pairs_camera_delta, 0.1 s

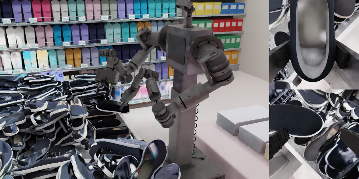R -221 27 1947, -20 97 -10, -90 -14 41, 91. L -78 121 1854, -41 77 48, 41 -31 86, 56. Camera 1068, 0 -94 -34

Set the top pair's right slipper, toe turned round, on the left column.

R: position x=+10 y=+2 z=-6 rotation rx=+0.0 ry=-8.0 rz=-2.9 grip=-1 | L: position x=-13 y=-2 z=+2 rotation rx=+0.0 ry=+8.0 rz=+2.9 grip=-40
